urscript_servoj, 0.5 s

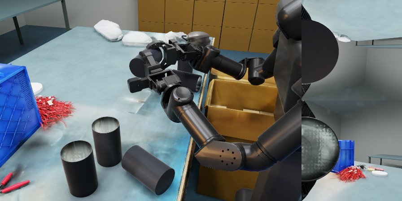R joints -18 -29 8 -109 -128 13 -27, 609 -163 218, 86 51 -3, -1 -5 -100, 90. L joints -41 13 -41 -92 130 5 23, 611 -118 215, 65 -76 -2, 7 3 100, 94. Camera 294 863 663, 23 -82 -53, -96 -27 -1
servoj([-0.3174, -0.4990, 0.1431, -1.9052, -2.2299, 0.2337, -0.4649]) # right
rq_move(11) # right
servoj([-0.7170, 0.2297, -0.7082, -1.5994, 2.2667, 0.0892, 0.4001]) # left
rq_move(0) # left

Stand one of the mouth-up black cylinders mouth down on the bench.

servoj([-0.3161, -0.4997, 0.1425, -1.9086, -2.2291, 0.2299, -0.4670]) # right
rq_move(0) # right
servoj([-0.7626, 0.2647, -0.7721, -1.5876, 2.3189, 0.0545, 0.3627]) # left
rq_move(52) # left
